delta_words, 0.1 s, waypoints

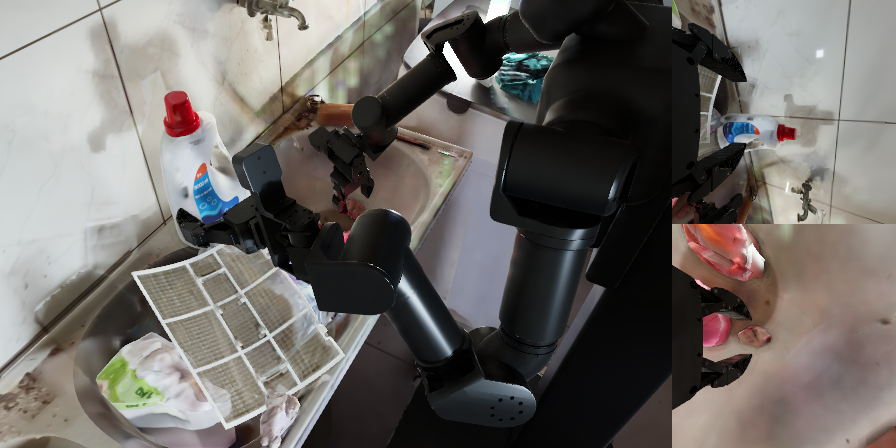R 52 988 1029, 12 95 30, 77 -28 58, 64. L -198 583 622, -68 26 69, 71 -1 70, 105. Camera 868, 0 72 69, 100 0 0

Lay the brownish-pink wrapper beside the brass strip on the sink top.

R right 1 down 8 away 3 tipaway 0 open 1
